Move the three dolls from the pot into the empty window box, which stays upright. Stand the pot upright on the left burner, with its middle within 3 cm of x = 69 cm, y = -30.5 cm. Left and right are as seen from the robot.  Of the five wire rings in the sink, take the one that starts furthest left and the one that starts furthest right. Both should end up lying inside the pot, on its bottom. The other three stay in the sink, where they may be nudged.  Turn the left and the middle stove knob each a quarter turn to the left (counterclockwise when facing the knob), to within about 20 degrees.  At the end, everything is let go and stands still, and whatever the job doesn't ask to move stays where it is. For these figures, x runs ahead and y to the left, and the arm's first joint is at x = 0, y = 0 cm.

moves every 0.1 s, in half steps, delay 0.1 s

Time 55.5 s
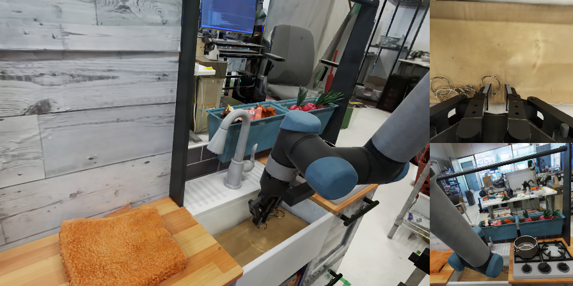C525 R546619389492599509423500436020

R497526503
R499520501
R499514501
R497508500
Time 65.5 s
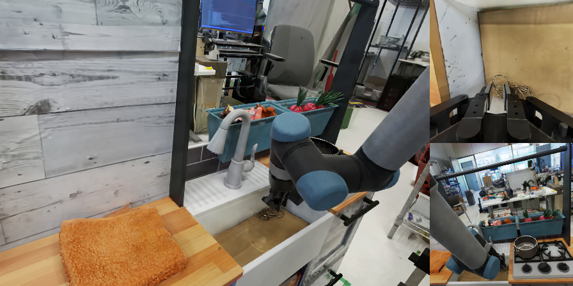C525 R562614402523591534428540443017

hold
hold
hold
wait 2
R501502501506508503484
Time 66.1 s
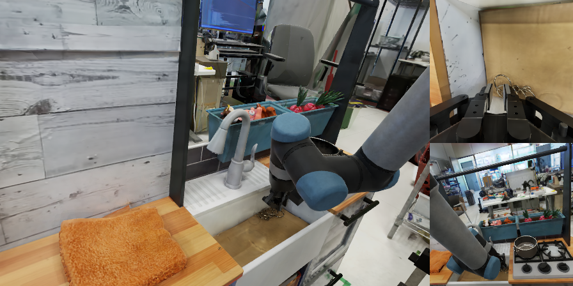C525 R562614402523591535428540444017

R503506503511516506484
R507512504524530511484
R508518506533540515490
R510520505535542517494
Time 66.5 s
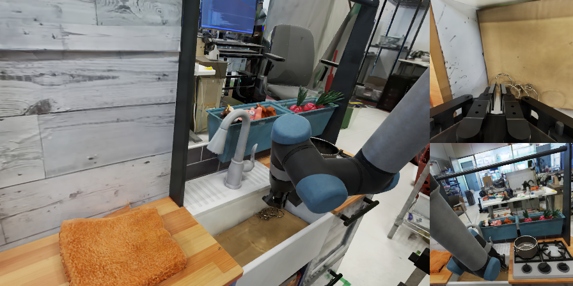C525 R563614403523590538424541450004

R508520503535542517500
R507520502531536515500
R504518502528532512500
R504516502521524508499
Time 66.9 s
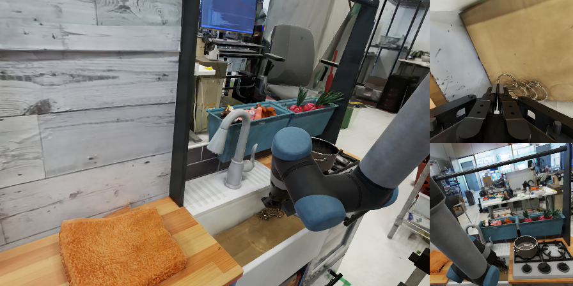C525 R564616404525585546414541470002

R503516506515518508498
R503518506510512505498
R503520509506506503498
R503520509
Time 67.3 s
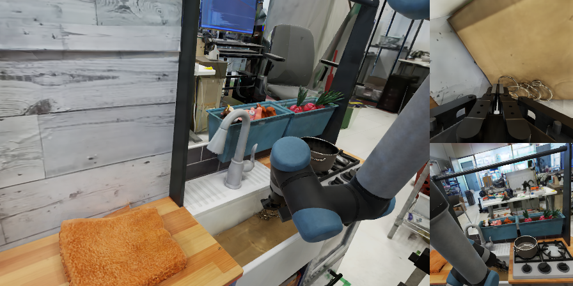C525 R565618405526582550411540481002

R503520506
R504514499499502499498
R505510490496500498498
R506506483489498497498
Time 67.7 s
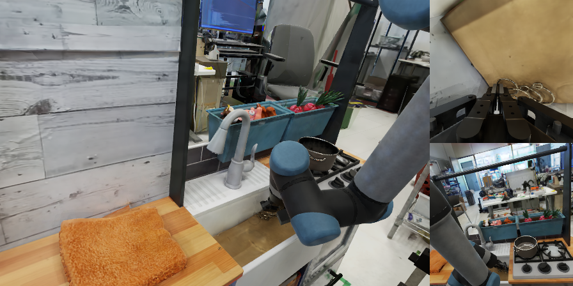C525 R565620405527582550410540482002

R508506476482496495498
R509504472475492496498
R511504471470488498498
R511502471469486499498
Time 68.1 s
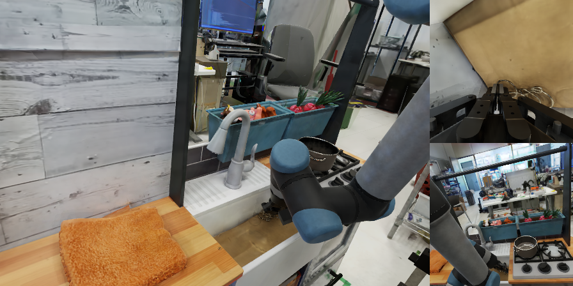C525 R566620404527585546411541478002

R512502472469486499498
R505504470470482500498
R500506467469480502498
R487508466472476505498
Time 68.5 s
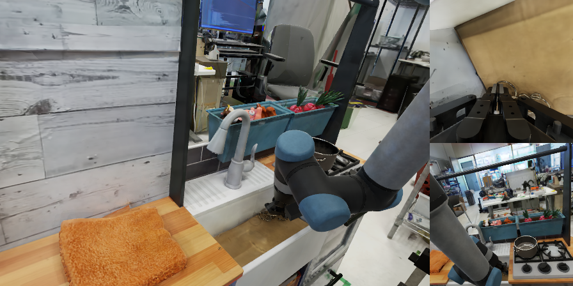C525 R567620401525589537413538468002

R477510464473472509498
R466510464476470509498
R460510463477468511498
R455508460481466506498
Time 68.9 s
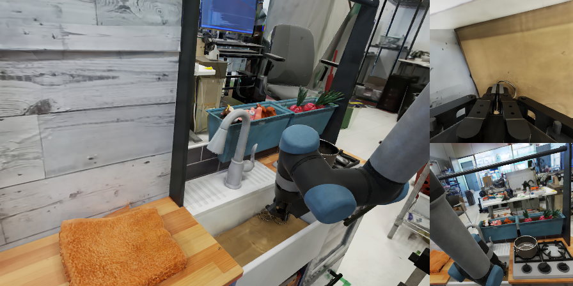C525 R565621398519593530416531455002

R452508460487466504498
R448506456492474500498
R442506453494482500498
R441502454497488500498
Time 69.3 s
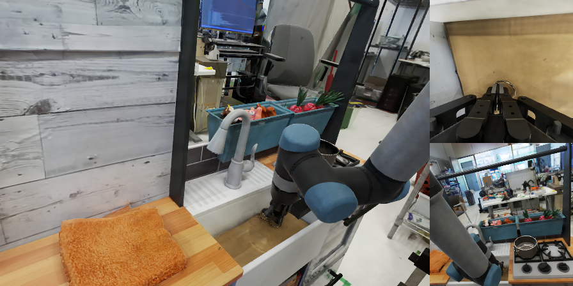C525 R560621395514595527422527443002

R441500451497494500498
R456492462496496501498
R471482475494498503498
R489480488487498509498
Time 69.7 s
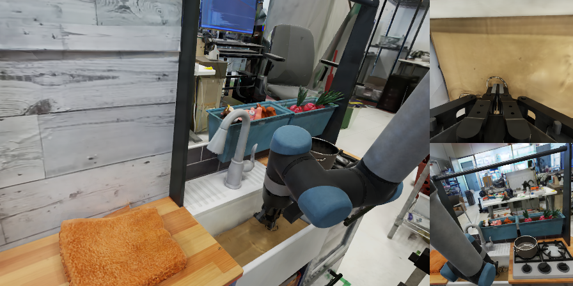C525 R554621390513595527424527441002

R501478501478498515498
R512478510470498523498
R521476519462498527498
R522478520465498527498
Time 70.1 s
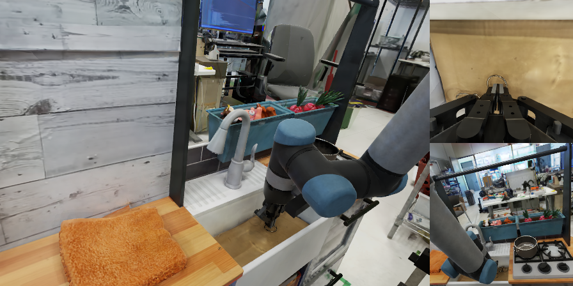C525 R554619389508598519424518438002

R519478520470498523498
R512482516480500516498
R507486513488500511498
R503488509494500505498
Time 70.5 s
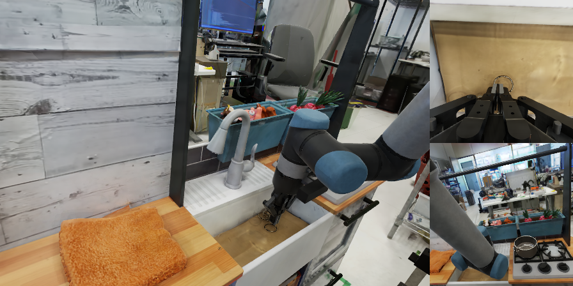C525 R557618391498600506423502436002

R500490508
R498492507
R498492507
R497494506
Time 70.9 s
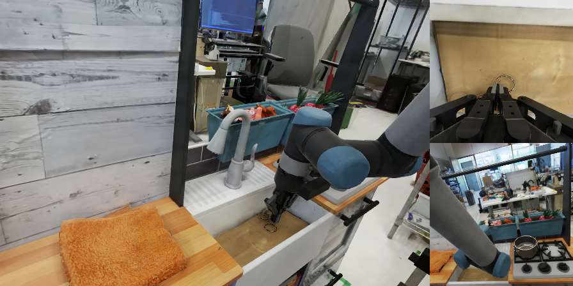C525 R557617391497600504423500436002

R498494504
R499496501
hold
hold
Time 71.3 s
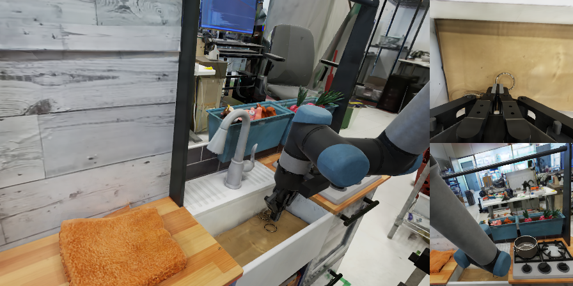C525 R557616392496600504423500436002

hold
hold
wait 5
R503514497500500500517
R507524496500500500517
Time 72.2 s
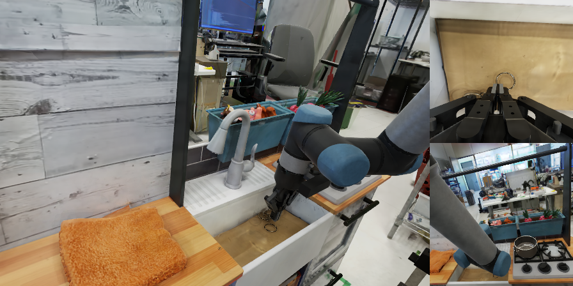C525 R557616392496600504423500436002

R507530496500500500517
R507534496500500500517
R504534499500500500509
R503532500
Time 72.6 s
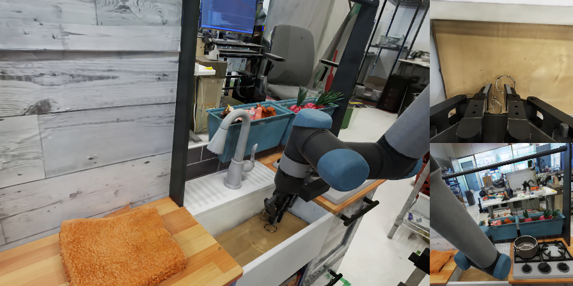C525 R557619392496600505423500436019

R503526503
R503518503
R503512503
R503508503
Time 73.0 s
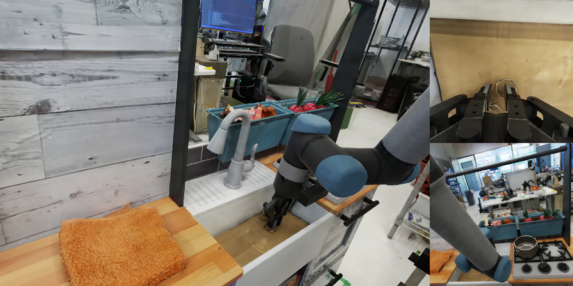C525 R557622391496600505423500436019

R503506503
R501506501
R501506501
R501504501
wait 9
R501502499500500500481
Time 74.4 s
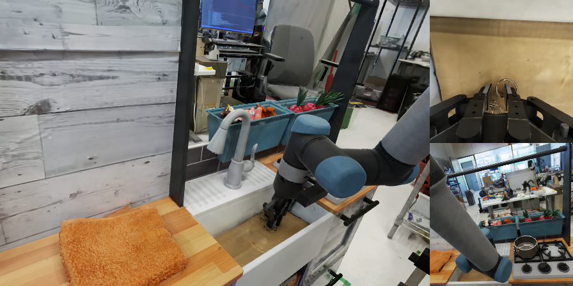C525 R557622392496600505423500436019

R501502499500500500481
R501502499500500500481
hold
R502498496497500500490
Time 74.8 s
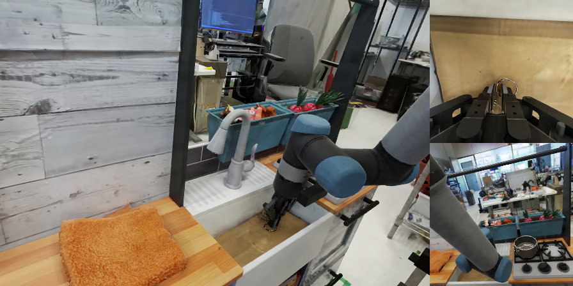C525 R557622392496600505423500436007

R502496496
R502496496
R500494497
R500494497
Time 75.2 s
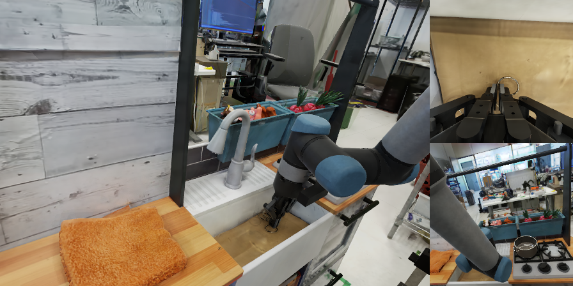C525 R557622392496600505423500436004

R500496500
R500496500
R500496500
R500496500
R500496500
hold
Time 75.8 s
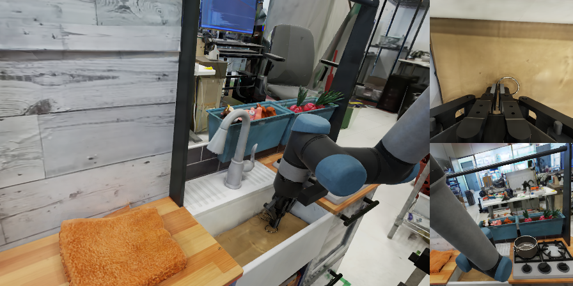C525 R557622392496600504423500436004

hold
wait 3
R500484500
R501468499
R504436496
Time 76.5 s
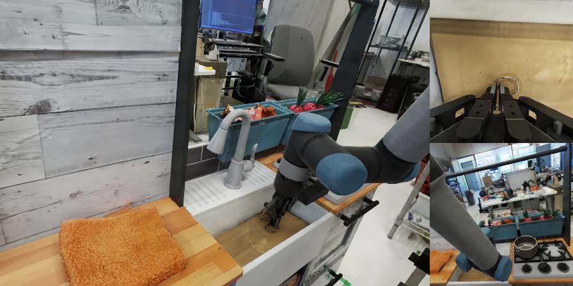C525 R557621392496600504423499436004

R506408492
R509366489
R509330489503500500496
R506300492
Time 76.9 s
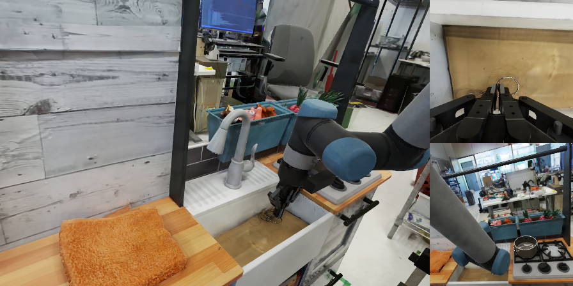C525 R558610391496600504423500436004

R503282497
R514280520504500502496
R526282539
R557324581
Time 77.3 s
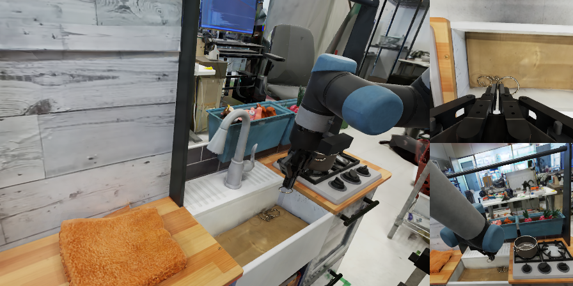C525 R559585392496600505423500436004

R584364616
R609412648
R623448669
R626474672
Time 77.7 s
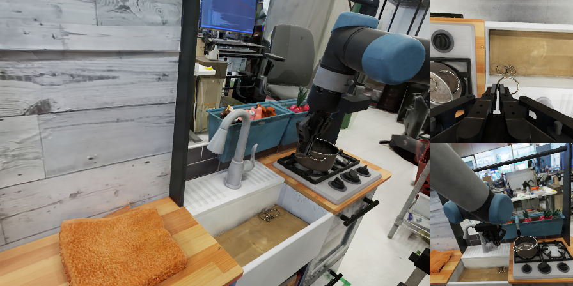C525 R567568403495600506423500436004

R624494667
R598534633
R573566601
R543592566
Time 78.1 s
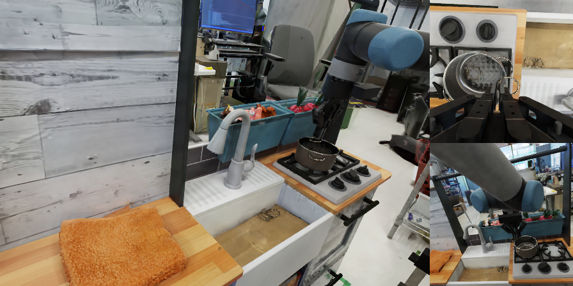C525 R581566423495600507423501436004

R523606539
R511602523
R504594513
R501580507
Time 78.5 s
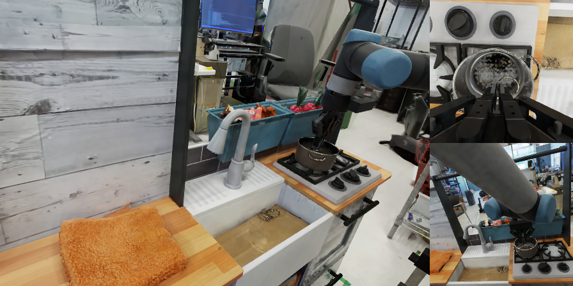C525 R585577429495600506423500436003

R498570504
R500552503
R499536501
R499522501
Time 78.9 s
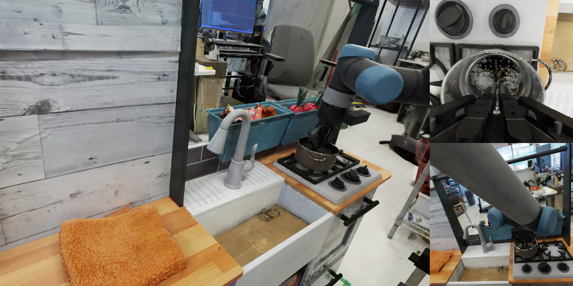C525 R585584429495600506423500436003

R499514501
R499510501
R499508501
R499506501
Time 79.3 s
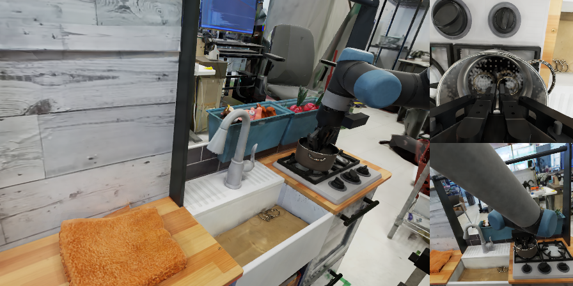C525 R585586429495600506423500436003

hold
hold
hold
hold
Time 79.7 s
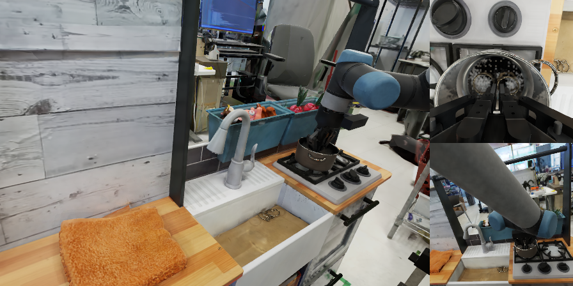C525 R585587430495600506423500436003

hold
R500498500501500501521
R500496500501500501521
R500470497500500500521
R503444494500500500521
